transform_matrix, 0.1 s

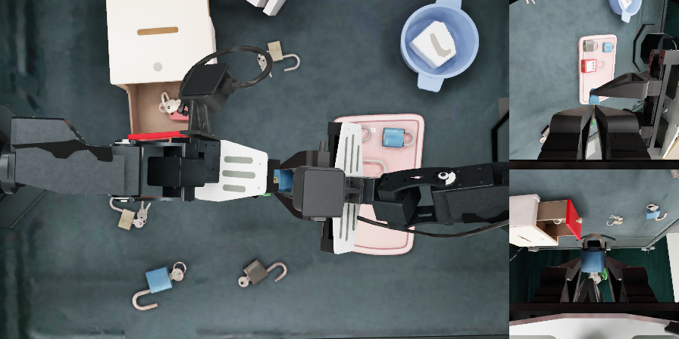R -33 -17 186, 6 79 -61, -100 7 0, 29. L -22 8 210, -4 -61 -79, -5 -79 62, 1. Camera -2 16 869, -2 0 -100, -1 -100 0
right matrix: -0.043 -0.997 0.058 -0.033 -0.612 0.072 0.788 -0.017 -0.790 -0.001 -0.614 0.186; gripper: 0.029
left matrix: 0.998 -0.049 -0.043 -0.022 -0.065 -0.786 -0.615 0.008 -0.004 0.616 -0.787 0.210; gripper: 0.001

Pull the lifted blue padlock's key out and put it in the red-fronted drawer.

right matrix: -0.045 -0.997 0.059 -0.033 -0.612 0.074 0.787 -0.017 -0.789 -0.001 -0.614 0.185; gripper: 0.000
left matrix: 0.998 -0.054 -0.044 -0.022 -0.070 -0.786 -0.615 0.025 -0.002 0.616 -0.788 0.230; gripper: 0.000
